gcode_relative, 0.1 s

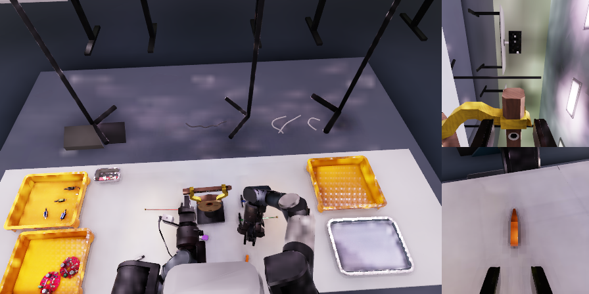R 222 -162 59, -70 16 -70, 22 98 1, 27. L 356 103 289, 100 3 0, 0 -1 100, 34. Camera -98 -22 1317, 57 -2 -82, -5 -100 -1

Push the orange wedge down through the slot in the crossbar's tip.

T1 G91 G1 X-6.4 Y1.4 Z-6.9 A-0.3 B-0.3 C-0.1 S26.3
T2 G91 G1 X0.0 Y0.0 Z0.0 A0.0 B0.0 C0.0 S34.3
